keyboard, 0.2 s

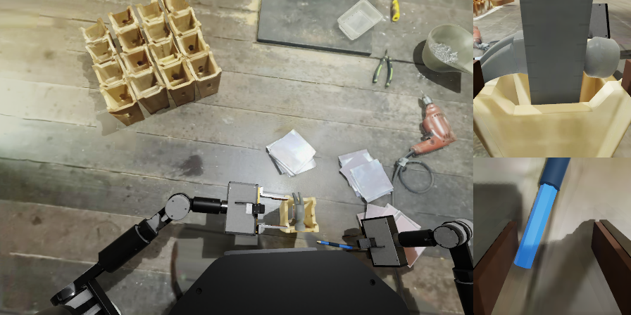R 411 928 -13, -47 88 -7, -14 0 99, 39. L 159 772 73, 99 12 -8, -8 0 -100, 73. Camera 945, 3 96 29, 100 -3 0

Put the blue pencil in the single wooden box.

R> w3 x1
